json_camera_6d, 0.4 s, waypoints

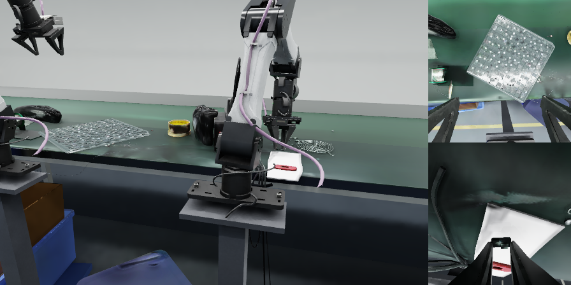R 195 10 923, -4 99 11, 100 4 7, 18. L -524 -288 972, 13 70 70, 97 7 -25, 90. Camera 337, 0 -95 -32
{"right": {"position": [0.195, 0.010, 0.923], "rotation": [-0.061, -0.114, 0.992, 0.997, 0.036, 0.065], "gripper": 0.018}, "left": {"position": [-0.524, -0.288, 0.972], "rotation": [0.224, -0.707, 0.671, 0.966, 0.067, -0.251], "gripper": 0.090}}

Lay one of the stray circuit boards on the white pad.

{"right": {"position": [0.202, 0.021, 0.935], "rotation": [-0.030, -0.149, 0.988, 1.000, 0.005, 0.031], "gripper": 0.005}, "left": {"position": [-0.524, -0.288, 0.972], "rotation": [0.224, -0.707, 0.671, 0.966, 0.067, -0.251], "gripper": 0.090}}
